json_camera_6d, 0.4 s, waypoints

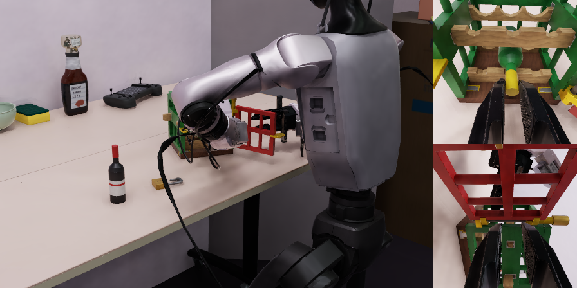R 90 -48 1340, -90 16 -40, -1 -94 -34, 19. L -17 -15 1325, -28 2 96, 96 -10 28, 12. Camera 466, 0 -95 -32
{"right": {"position": [0.090, -0.048, 1.340], "rotation": [0.431, 0.303, -0.850, -0.011, -0.940, -0.340], "gripper": 0.019}, "left": {"position": [-0.017, -0.015, 1.325], "rotation": [-0.099, -0.995, -0.004, 0.956, -0.097, 0.277], "gripper": 0.012}}

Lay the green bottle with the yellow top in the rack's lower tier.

{"right": {"position": [0.089, -0.047, 1.340], "rotation": [0.431, 0.302, -0.850, -0.011, -0.940, -0.340], "gripper": 0.019}, "left": {"position": [-0.022, -0.014, 1.338], "rotation": [-0.084, -0.996, -0.038, 0.955, -0.091, 0.281], "gripper": 0.000}}
